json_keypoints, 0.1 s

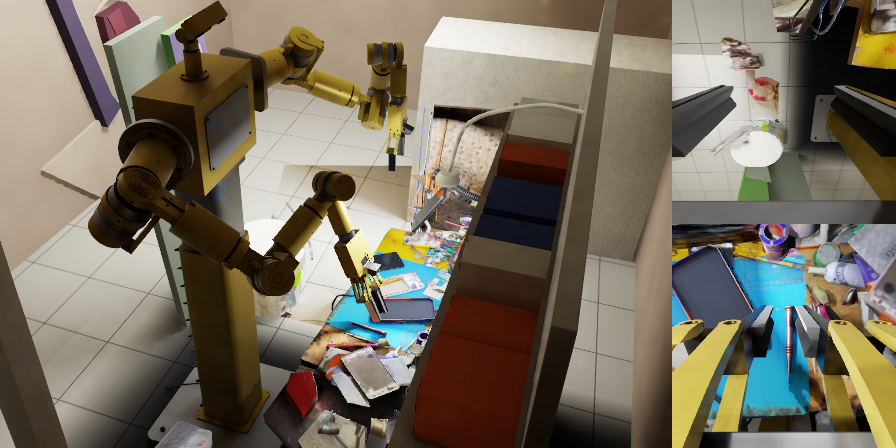R 493 -135 70, 41 -6 -91, -16 -99 -1, 24. L 359 487 148, 3 0 -100, 2 -100 0, 91. Camera 860 -1475 1290, -28 78 -56, 94 34 0
{"right": {"points": [443.5, -128.3, 178.8, 496.1, -113.9, 69.7, 489.2, -157.1, 69.5]}, "left": {"points": [355.3, 486.7, 267.7, 359.7, 431.2, 147.8, 357.7, 542.2, 147.7]}}

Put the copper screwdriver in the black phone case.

{"right": {"points": [443.2, -129.9, 177.0, 495.3, -115.4, 67.5, 487.9, -160.3, 67.4]}, "left": {"points": [355.3, 486.6, 267.6, 359.7, 431.0, 147.8, 357.8, 542.0, 147.6]}}
